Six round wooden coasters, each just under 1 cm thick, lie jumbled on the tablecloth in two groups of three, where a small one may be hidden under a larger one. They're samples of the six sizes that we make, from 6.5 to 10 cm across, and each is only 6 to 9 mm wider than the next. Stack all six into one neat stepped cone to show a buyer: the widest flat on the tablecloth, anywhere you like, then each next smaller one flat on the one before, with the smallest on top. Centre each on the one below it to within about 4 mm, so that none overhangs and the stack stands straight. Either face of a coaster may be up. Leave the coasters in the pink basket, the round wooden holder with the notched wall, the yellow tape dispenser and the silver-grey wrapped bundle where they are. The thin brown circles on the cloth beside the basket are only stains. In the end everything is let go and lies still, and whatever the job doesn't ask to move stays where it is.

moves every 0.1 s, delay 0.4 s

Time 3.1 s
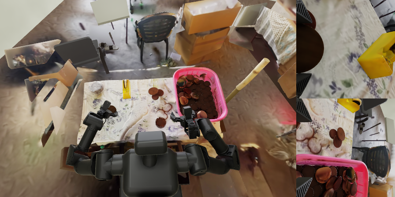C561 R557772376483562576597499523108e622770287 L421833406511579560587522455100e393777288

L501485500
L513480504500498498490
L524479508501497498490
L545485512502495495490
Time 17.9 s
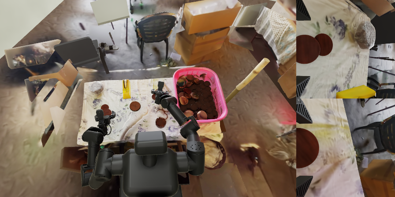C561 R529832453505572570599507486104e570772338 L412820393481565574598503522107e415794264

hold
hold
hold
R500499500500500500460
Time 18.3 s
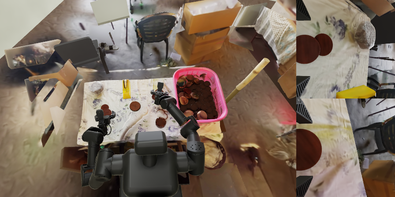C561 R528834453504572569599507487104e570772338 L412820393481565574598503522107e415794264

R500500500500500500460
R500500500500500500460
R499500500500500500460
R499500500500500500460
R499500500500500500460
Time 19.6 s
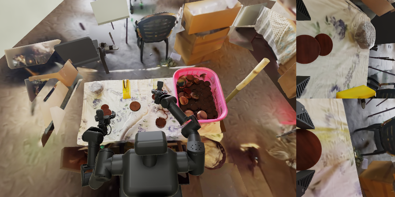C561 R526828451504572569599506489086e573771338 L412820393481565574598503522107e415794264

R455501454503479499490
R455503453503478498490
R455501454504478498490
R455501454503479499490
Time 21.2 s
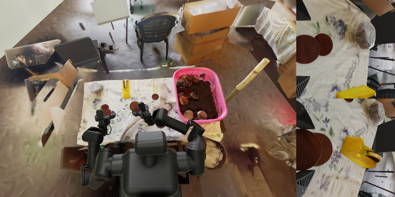C561 R478822404457565563583500556086e581777330 L412820393481565574598503522107e415794264

R484502522
R480506529
R479511530499499500490
R487515519
R494514510
R498515502
R499512499
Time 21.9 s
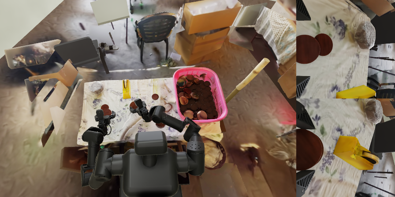C561 R471824413457565563582500557086e574776334 L412820393481565574598503522107e415794264

R500507498
R499503498
hold
hold
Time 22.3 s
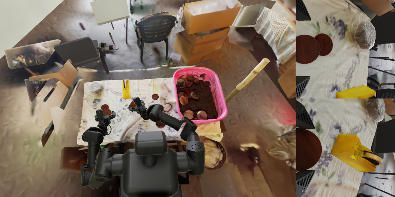C561 R469828417457565563582500557086e569775335 L412820393481565574598503522107e415794264

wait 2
R500501499500500500514 L500500500500500500485
R500501500500500500511 L500500500500500500485
R500501500500500500509 L500500500500500500488
L500500500500500500495
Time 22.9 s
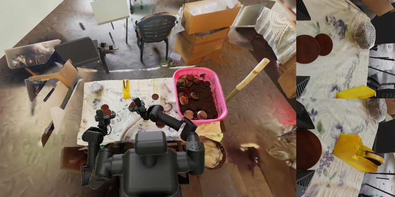C561 R469829417457565562582500557086e569775335 L412820393481565574598503522107e415794264

hold
hold
hold
R501492500 L498510508500500501500
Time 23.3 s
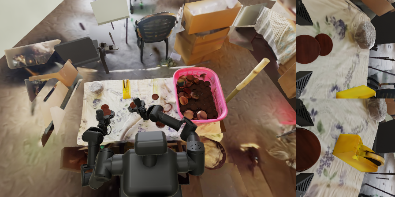C561 R469830417457565562582500557096e569775335 L412820393481565574598503522093e415794265

R502483500 L497521516
R516478507500503500500 L498526516499500501500
R531480514499505500500 L499524512
R548487520498508499500 L499519508
R558490524497511498500 L499516504
R563495525496513497500 L499509502
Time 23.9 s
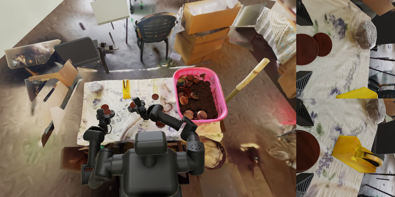C561 R470826416457566562582501557096e571775335 L411825397480564574597504522092e414793266

R564498524496513497500 L500503500
R563499523496512497500
R561500522496511497500
R548499518498508498500
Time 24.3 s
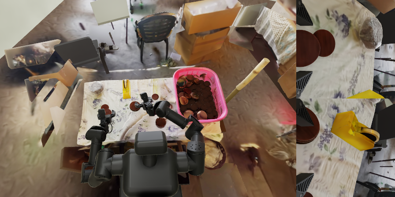C561 R488822423466569564589501546096e579772336 L411832399480564574597505522092e414794268

R537498515499506499500
R519499507499503500500
R508498503
hold
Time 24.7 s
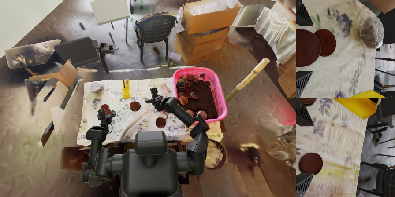C561 R512822431478574564595500532096e586770336 L411833399480565574597505522092e414794268

hold
R501499501
R501499501
hold
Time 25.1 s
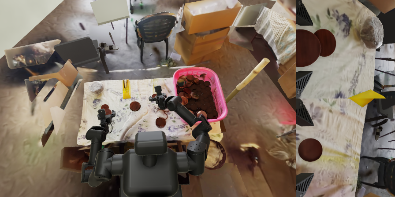C561 R518822434481574564596500528096e589769335 L411833399480565574597505522092e414794268

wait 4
L500500500500500500460
L500500500500500500460
L500500500500500500460
L500501500500500500460
L500501500500500500460
L500500500500500500460
L500493500
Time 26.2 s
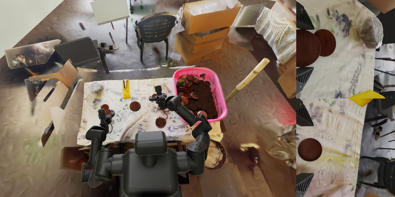C561 R518822434481574564596500528096e589769335 L411832399480564574597505522079e414794268

L500485500
L507474502500502500490
L514469504500503500490
L533472506499506499490
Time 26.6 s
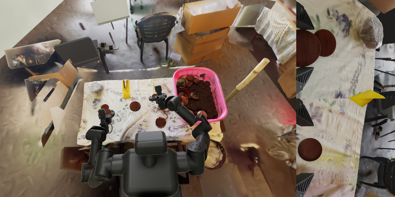C561 R518822434481574564596500528096e589769335 L411833399480565574597505522079e414794268

L550478506498509498490
L562486507497512497490
L565492508497514497490
L567495508496514497490
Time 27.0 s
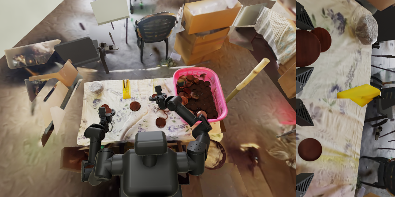C561 R518822434481574564596500528096e589769335 L415824399483566573598505518079e414794272

L567498507495514498490
L564497507496512498490e505496531
L559498506497511498490e503495528
L543500505498508499490
